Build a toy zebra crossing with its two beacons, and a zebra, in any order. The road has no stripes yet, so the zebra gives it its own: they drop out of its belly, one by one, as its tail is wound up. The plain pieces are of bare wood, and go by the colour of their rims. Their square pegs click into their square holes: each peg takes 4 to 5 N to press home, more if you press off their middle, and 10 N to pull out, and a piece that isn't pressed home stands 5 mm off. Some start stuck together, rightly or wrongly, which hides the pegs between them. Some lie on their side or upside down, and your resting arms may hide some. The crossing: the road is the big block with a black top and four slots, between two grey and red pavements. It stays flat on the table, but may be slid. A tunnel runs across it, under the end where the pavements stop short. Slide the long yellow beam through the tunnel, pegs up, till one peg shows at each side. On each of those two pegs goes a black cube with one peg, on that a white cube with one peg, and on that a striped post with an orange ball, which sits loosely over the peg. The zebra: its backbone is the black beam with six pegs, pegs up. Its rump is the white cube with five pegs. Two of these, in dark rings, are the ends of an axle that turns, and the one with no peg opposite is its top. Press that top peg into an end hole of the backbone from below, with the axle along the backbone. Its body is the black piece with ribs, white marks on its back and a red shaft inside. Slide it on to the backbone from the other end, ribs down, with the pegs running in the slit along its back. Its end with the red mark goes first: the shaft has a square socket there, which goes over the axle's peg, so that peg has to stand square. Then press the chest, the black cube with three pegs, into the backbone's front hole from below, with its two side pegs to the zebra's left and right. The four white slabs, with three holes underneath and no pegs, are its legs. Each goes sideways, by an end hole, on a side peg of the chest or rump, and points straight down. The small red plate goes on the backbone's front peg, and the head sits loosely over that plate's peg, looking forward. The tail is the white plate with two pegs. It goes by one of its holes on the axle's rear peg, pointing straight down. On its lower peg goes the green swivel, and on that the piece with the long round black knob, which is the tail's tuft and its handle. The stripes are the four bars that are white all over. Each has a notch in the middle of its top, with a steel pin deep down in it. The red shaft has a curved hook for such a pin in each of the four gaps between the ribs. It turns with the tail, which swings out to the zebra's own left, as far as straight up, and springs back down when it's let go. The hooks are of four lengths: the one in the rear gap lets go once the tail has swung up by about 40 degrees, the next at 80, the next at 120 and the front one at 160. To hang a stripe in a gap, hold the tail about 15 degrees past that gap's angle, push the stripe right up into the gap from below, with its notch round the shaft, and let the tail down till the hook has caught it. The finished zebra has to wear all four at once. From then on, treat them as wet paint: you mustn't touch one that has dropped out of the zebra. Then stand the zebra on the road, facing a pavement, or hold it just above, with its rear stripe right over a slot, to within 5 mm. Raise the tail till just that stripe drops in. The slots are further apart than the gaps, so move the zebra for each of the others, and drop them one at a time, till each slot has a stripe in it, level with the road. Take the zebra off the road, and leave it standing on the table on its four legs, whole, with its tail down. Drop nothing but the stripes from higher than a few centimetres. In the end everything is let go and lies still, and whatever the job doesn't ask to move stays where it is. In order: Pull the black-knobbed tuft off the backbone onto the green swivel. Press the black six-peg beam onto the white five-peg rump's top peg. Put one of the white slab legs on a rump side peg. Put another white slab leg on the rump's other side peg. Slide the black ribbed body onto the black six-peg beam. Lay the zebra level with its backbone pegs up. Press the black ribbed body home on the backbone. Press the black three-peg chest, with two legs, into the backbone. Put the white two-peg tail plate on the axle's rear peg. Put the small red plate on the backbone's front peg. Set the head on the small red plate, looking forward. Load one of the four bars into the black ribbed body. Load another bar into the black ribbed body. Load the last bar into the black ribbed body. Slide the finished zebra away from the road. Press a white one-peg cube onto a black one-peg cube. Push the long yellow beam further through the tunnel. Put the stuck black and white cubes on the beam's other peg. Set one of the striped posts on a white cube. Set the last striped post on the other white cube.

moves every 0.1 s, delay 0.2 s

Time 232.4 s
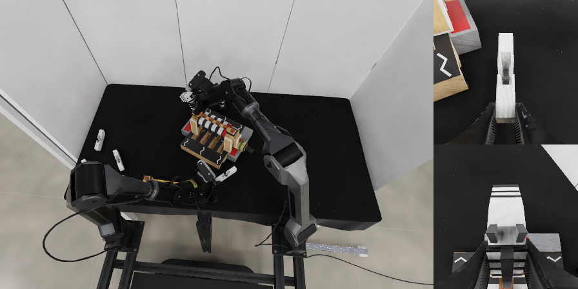C561 R482683395442574535549498587028 L506722333561564546560500420016

R500510500
R500510500
R500510500
R500509500
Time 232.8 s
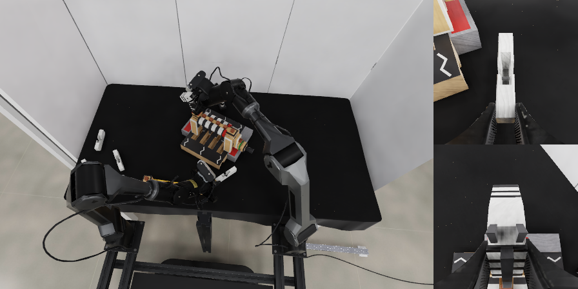C561 R482683395442574535549497587028 L506722333561564546560500420016

R500509500
R500508500
R500508500
R500507500
R500507500
R500507500
R500506500
R500506500
R500506500
R500505500
R500505500
R500505500
R500505500
R500505500
R500505500
R500505500
R500505500
R500505500
R500505500
R499505499500499498490
R499504499500499496490
R498504499500498495490
R498503500498497495490
R499502501496497496490
R501503501495499499490
R502503500494500502490
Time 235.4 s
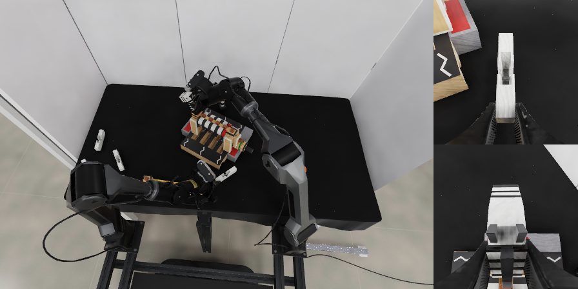C561 R481683395443576532547498588028 L506722333561564546560500420016

R504503500497502504490
R504503499501503506490
R502503499505504503490
R501496497507504500490
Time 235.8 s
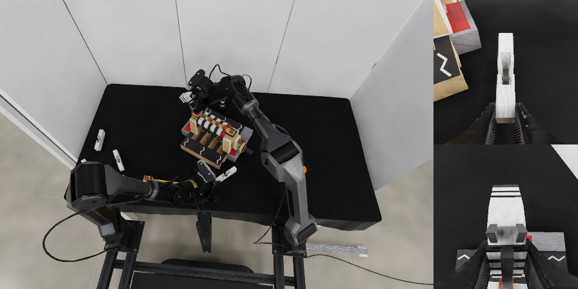C561 R481685395441575530548502588028 L506722333561564546560500420016

R499496497505504496490
R499496499503503493490
R500496500499501494490
R500496501497499496490
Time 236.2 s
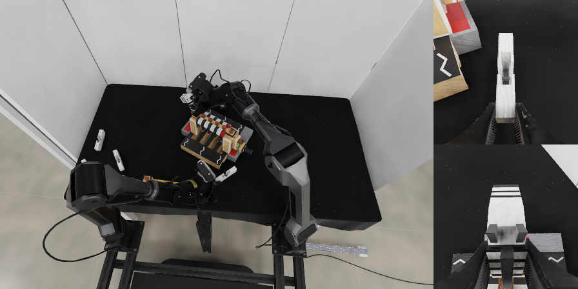C561 R481685395443574536551497586028 L506722333561564546560500420016

R501496500497498500490
R502496499498498502490
R503497498
R502496498
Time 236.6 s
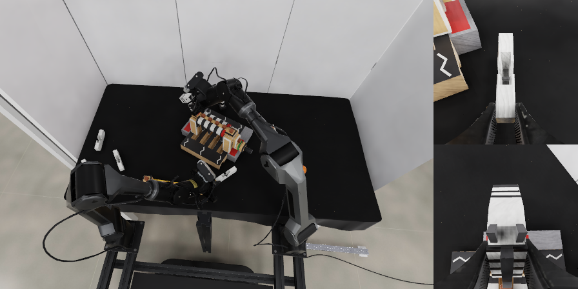C561 R481685395445576533550499586028 L506722333561564546560500420016

R501496498
R501496499
R501496499
R501496499
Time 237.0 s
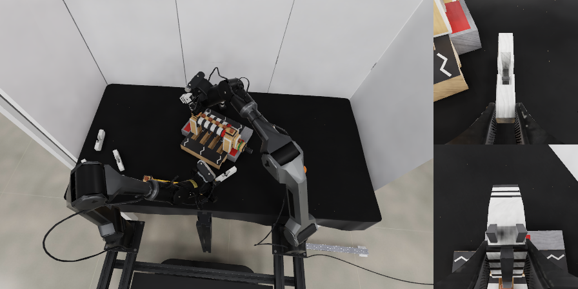C561 R481685395444576533549499587028 L506722333561564546560500420016

R501497499
R501497499
R501497499
R501497499
R501498499
R501498499
R501498499
R501498499
R501498499
R501498499
hold
R500498500
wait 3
R500498500501500501516 L496481510511503498490
R500498500501500501516 L492462520523506496490
R500498500501500500514 L486440527536508494490
R499493502 L482427528545509494490
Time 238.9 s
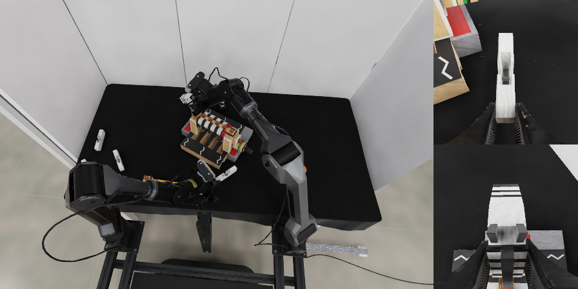C561 R482687394445577531549500587041 L506717334564559549558505419016

R502485501503500502500 L482433521541507495490
R506480498503500502500 L484444513535505496490
R513472492503499501500 L490467506521503498490
R519468487503498500500 L494485503511502500490
